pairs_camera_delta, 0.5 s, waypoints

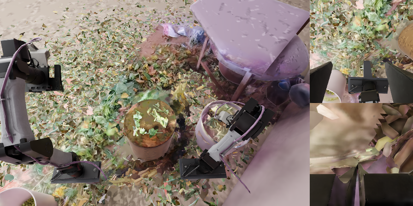R 503 161 1060, 20 29 94, 51 -85 16, 2. L -433 -58 739, -5 1 100, 100 -4 5, 87. Camera 1218, 2 -50 -86

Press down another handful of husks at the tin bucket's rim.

R: position x=-8 y=-34 z=-50 rotation rx=+2.5 ry=-2.9 rz=+1.6 grip=-1 | L: position x=+0 y=+0 z=+0
